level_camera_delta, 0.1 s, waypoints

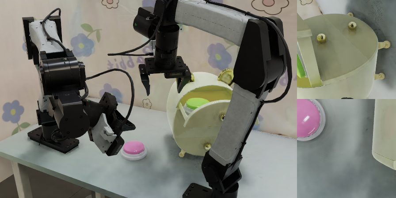R 41 297 775, -3 95 30, 99 -2 15, 87. L -45 336 628, 79 49 37, -51 86 -2, 0. Camera 549, 0 39 92, 100 0 0

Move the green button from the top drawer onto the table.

R525480497500499501501 L500500500498500499500
